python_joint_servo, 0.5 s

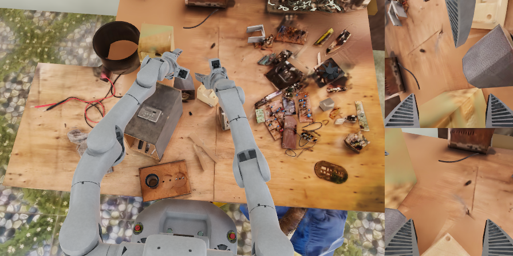R joints 3 1 -25 -42 17 -47 0, 817 -56 115, 67 19 -72, 30 -95 3, 118. L joints -20 14 74 -40 24 8 -46, 821 98 156, 58 -12 -80, -75 29 -59, 118. Camera 31 -29 1407, 36 2 -93, 8 -100 1
right.servo_j([0.046, 0.013, -0.444, -0.732, 0.305, -0.828, 0.003])
right.gripper.move(0.118)
left.servo_j([-0.347, 0.236, 1.290, -0.696, 0.427, 0.136, -0.802])
left.gripper.move(0.118)

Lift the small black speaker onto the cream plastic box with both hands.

right.servo_j([-0.016, 0.010, -0.425, -0.796, 0.312, -0.840, -0.034])
right.gripper.move(0.120)
left.servo_j([-0.311, 0.243, 1.295, -0.706, 0.433, 0.145, -0.769])
left.gripper.move(0.120)
